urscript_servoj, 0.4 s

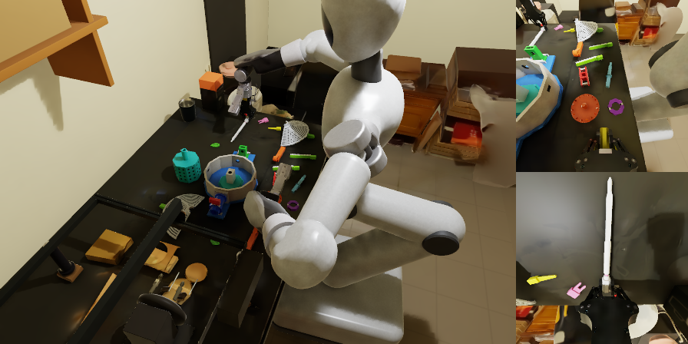R joints 79 45 -108 -50 13 11 65, 495 -419 16, -1 -5 -100, 99 -11 0, 18. L joints -56 72 103 -121 -24 17 -28, 199 122 18, -4 -58 -81, -100 8 -1, 20. Camera 44 879 976, 21 -69 -69, -96 -29 0
servoj([1.3872, 0.7907, -1.8809, -0.8657, 0.2309, 0.1836, 1.1345]) # right
rq_move(189) # right
servoj([-0.9725, 1.2498, 1.8038, -2.1126, -0.4220, 0.2891, -0.4897]) # left
rq_move(183) # left

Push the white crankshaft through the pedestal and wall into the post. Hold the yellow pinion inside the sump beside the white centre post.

servoj([1.4989, 0.8830, -1.8807, -1.0193, 0.2035, 0.2440, 1.2022]) # right
rq_move(255) # right
servoj([-1.0517, 1.3321, 1.7492, -2.2355, -0.4733, 0.3680, -0.5735]) # left
rq_move(255) # left
